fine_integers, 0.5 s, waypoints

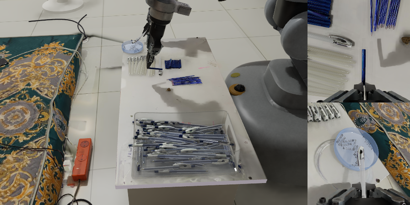R 521 -281 35, 57 32 -75, 79 -46 41, 8. L 473 28 62, 23 3 -97, -27 96 -3, 4. Camera 384 906 609, 6 -77 -63, -100 -7 -1
52061,-28083,3537,24046,16036,10779,790,47328,2838,6177,-4015,28806,9,399

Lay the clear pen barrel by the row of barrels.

53015,-26760,5173,23680,16786,7030,214,44561,438,5847,-9100,28035,-1308,0
